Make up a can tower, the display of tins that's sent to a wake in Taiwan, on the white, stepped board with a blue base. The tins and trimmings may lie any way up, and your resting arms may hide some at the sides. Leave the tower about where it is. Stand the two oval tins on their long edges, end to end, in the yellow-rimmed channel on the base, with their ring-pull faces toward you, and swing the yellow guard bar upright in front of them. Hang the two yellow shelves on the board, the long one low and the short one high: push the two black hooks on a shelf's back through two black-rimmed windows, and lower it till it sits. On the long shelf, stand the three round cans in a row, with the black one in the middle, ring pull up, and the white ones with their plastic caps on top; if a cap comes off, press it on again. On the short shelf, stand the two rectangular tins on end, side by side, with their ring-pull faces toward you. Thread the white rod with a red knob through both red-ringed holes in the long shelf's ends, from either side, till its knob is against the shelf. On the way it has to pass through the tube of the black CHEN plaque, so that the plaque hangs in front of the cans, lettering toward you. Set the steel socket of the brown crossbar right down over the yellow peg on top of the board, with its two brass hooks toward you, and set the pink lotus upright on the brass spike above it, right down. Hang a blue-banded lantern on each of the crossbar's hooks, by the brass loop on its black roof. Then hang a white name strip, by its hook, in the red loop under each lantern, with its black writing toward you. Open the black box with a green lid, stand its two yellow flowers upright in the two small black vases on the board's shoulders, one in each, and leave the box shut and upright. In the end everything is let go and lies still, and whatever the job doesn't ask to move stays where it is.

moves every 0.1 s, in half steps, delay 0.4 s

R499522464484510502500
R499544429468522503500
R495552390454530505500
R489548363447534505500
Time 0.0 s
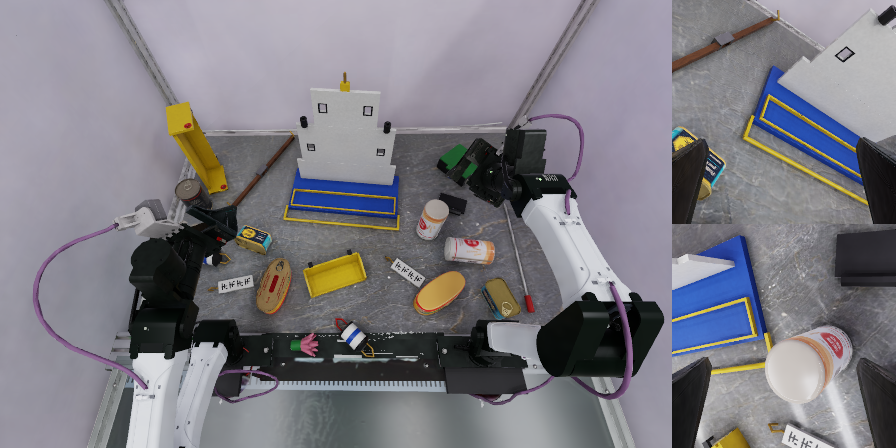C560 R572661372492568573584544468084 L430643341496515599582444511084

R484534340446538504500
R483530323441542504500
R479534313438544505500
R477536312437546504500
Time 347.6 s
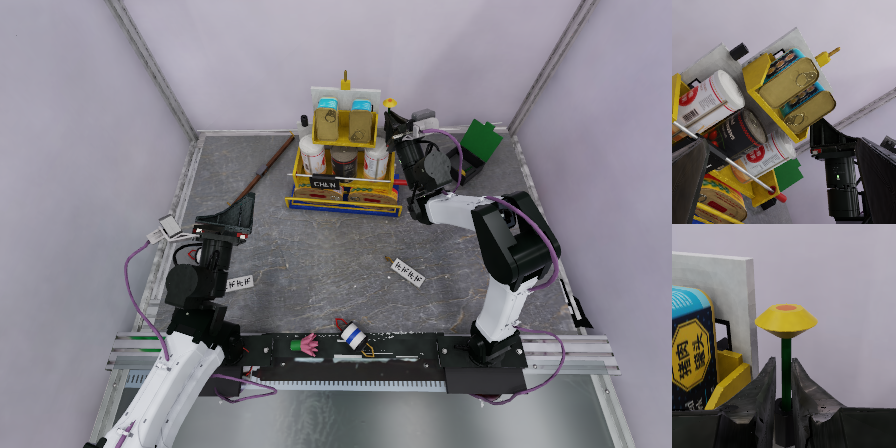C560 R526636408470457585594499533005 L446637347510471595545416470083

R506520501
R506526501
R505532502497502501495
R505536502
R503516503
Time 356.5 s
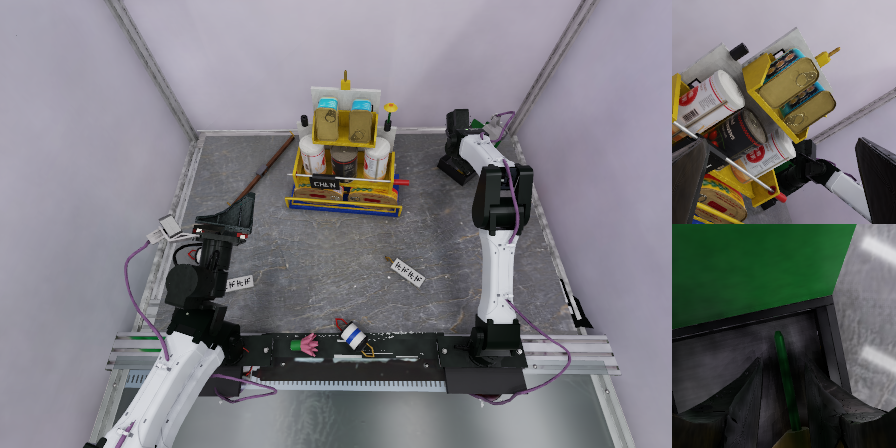C560 R602709421564569534547500412021 L446637347510471595545416470083

R499426513515500500495
R500406515520500500495
R500400515520500500495
R499396517520500500495
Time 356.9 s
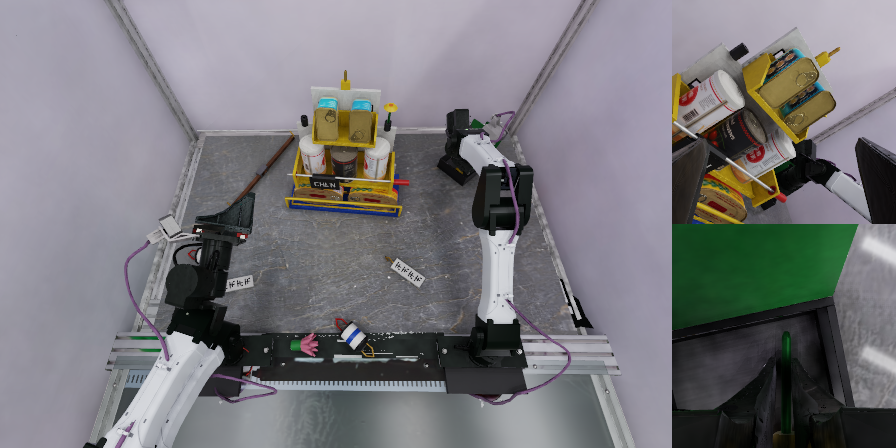C560 R602709421564569534547500412006 L446637347510471595545416470083

R500404515520500500495
R499416513516500498495
R500424511515500500495
R500426511513500499495
R500426511513500499495
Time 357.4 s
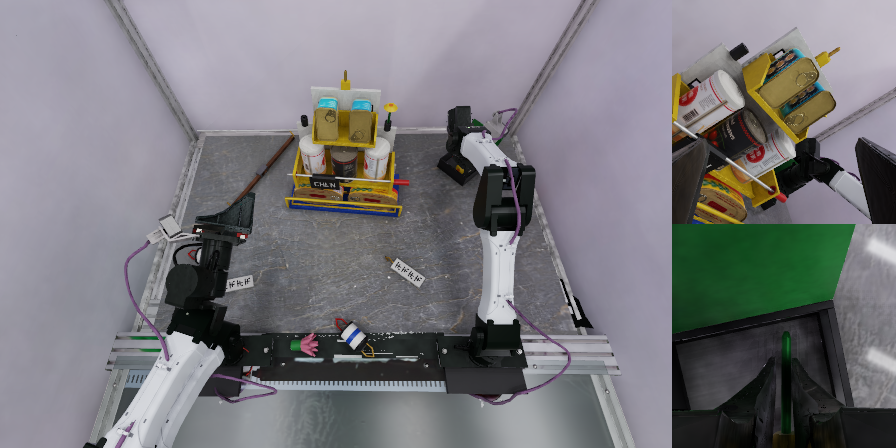C560 R602706422564568536547503412006 L446637347510471595545416470083

R500426511513500499495
R500430511513500499495
R500442509512500499495
R501464507507500499495
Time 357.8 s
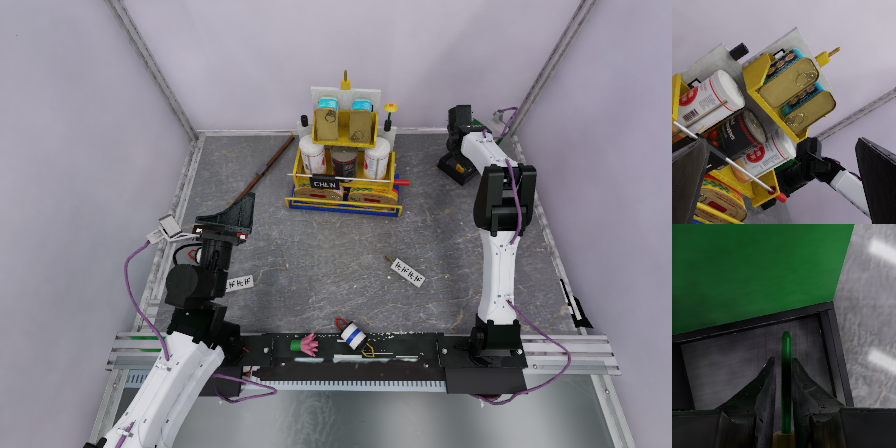C560 R602705422564568536547503412006 L446637347510471595545416470083

R501492503
R501514498
R500522496
R500520496
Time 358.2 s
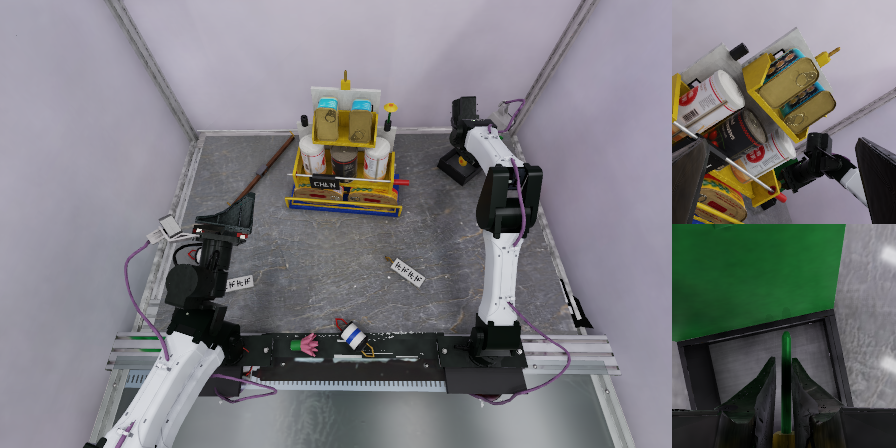C560 R602696424564565541547509412006 L446637347510471595545416470083

R499520497
R501520498
R501520498
R501518498
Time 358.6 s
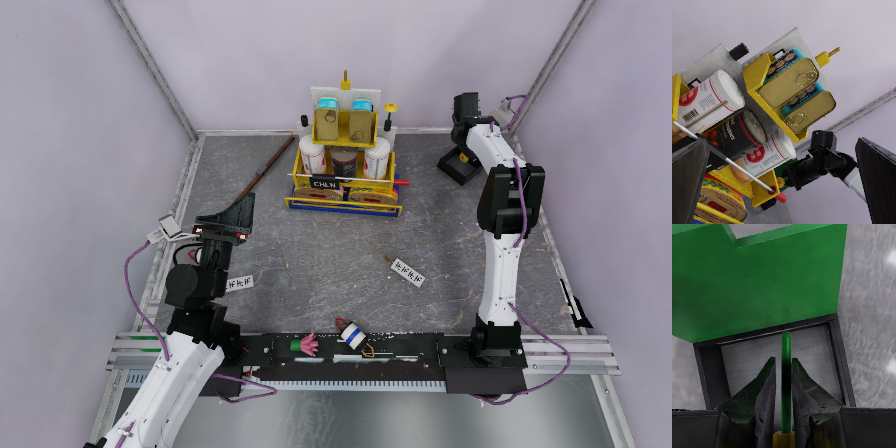C560 R602694424564565542547510412006 L446637347510471595545416470083

R501518498
R501516498
R501512498
R500504500
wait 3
R501476498504502500495 L510492498511502514478
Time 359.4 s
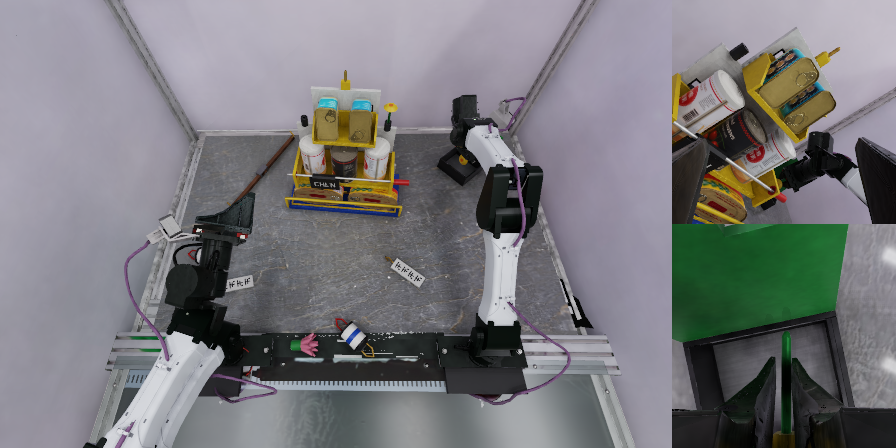C560 R602696424564565540547508412006 L446637347510471595545416470083

R501452498509502500495 L518486495523504528478
R472424490513502501495 L527484493532506541484
R444396484515502505495 L533488491536508551500
R388396465511488529495 L537486490541508560500
R333400451507472552495 L539482487547508565500
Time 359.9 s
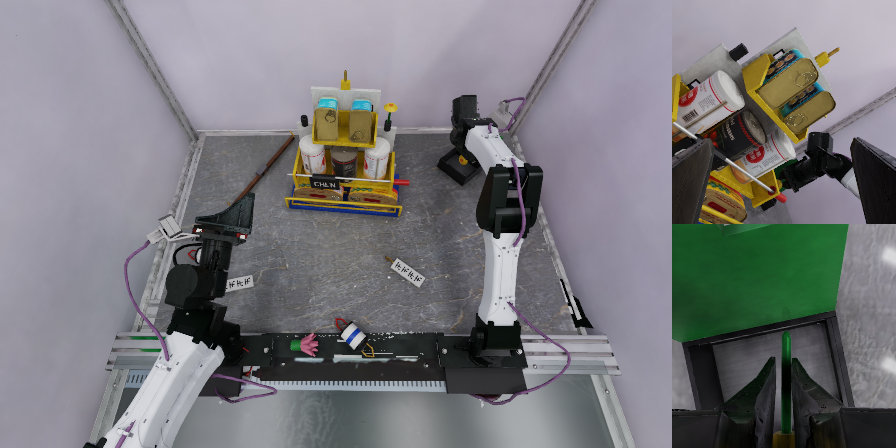C560 R602696424564565540547508412006 L446637347511469595546417468070

R309402436504462563495 L541486486548508568500
R309416418500460568495 L541492486549508570500
R320430402495462566495 L540490485550508569500
R326438393492464562495 L539488487550508569500
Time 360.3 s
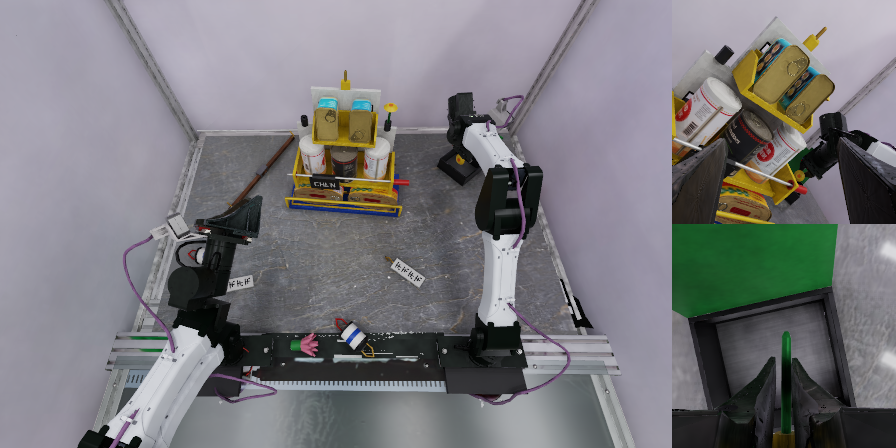C560 R596691421561568541548510413006 L450636347521461589560433456062

R329438384488466560495 L539486487550508569500
R330432380488466560495 L541484488550508569500
R333426374488468560495 L539484491550508569500
R340426369486470561495 L538484493550508569500
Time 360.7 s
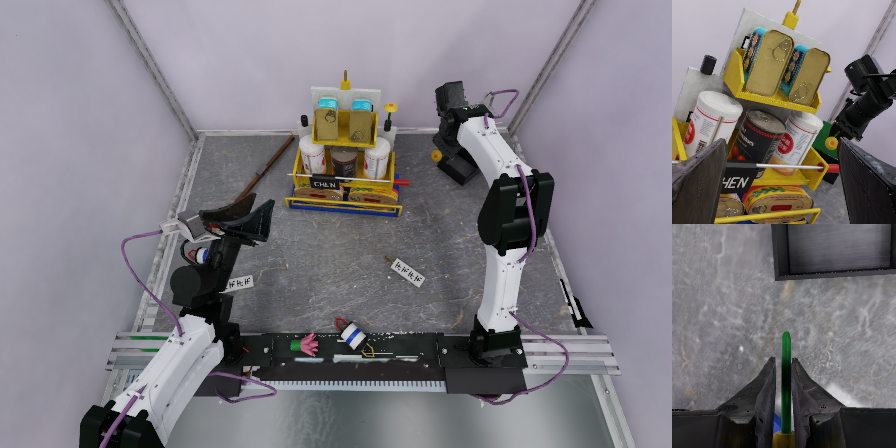C560 R571679412533580551559525423006 L455635347538454581574463444062

R342424370484472561495 L536492499546508569500
R343424370481472562495 L534504502540510568500
R338416377481472562495 L536508503539510566500
R336408382483474562495 L537516506534510566500
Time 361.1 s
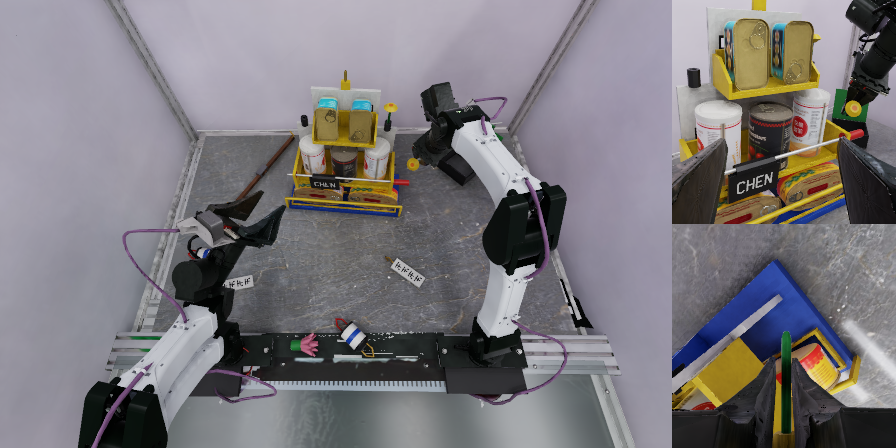C560 R548671397506586550563535431006 L460637347556456570577497437062

R327410396482474564495 L536514503534510561500
R321406411486476566495 L534508498532510556500
R325404426488476565495 L529504498529508548500
R330408434489478563495 L526502496525508542500
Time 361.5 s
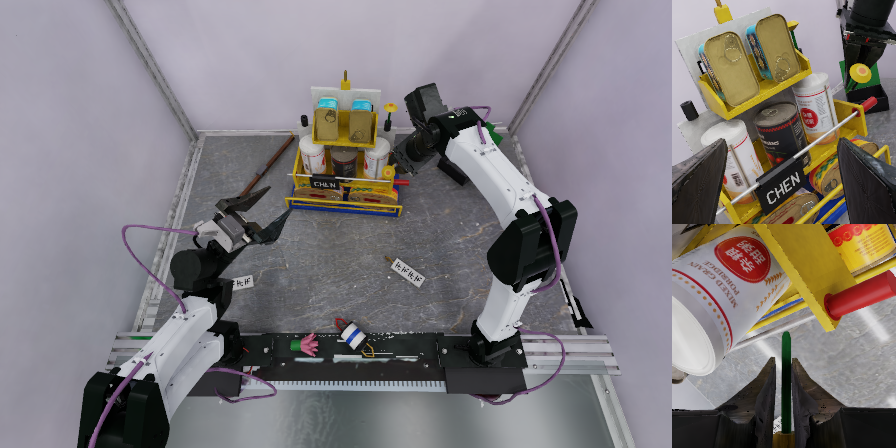C560 R526661382479587544562547437006 L466636347572463559569532436062

R347420446490478557495 L521500498519504531500
R360434455489480550495 L514498504513502521500
R394450463492480538495 L509500504506500511500
R423458467496482529495 L505500502503500508500
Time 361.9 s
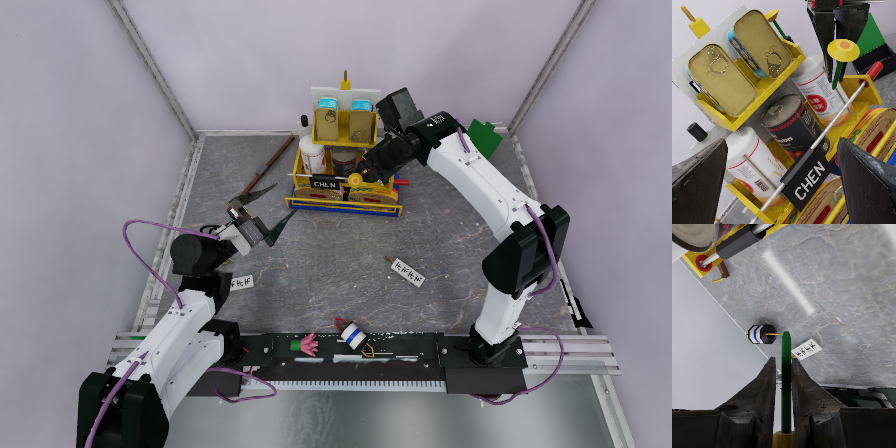C560 R503653370455582534557557441006 L469636347582474551556557440062

R452462476498486523495 L505498502
R468462483500490520495 L506498501
R475464487501492518495 L506494501
R477466488500492515495 L506494501
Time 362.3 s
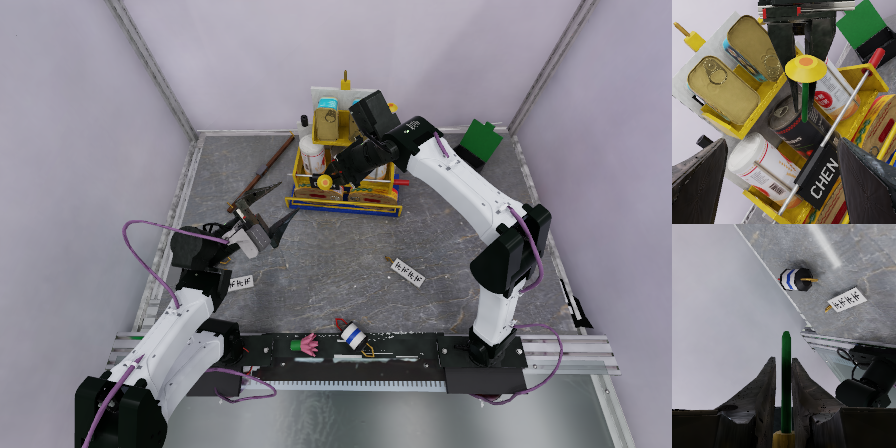C560 R485648364439575527552563443006 L470636347584478549550566444062

R478468486500492515495 L504494500
R478468486500492515495
R480474487499494513495
R485478489500494511495
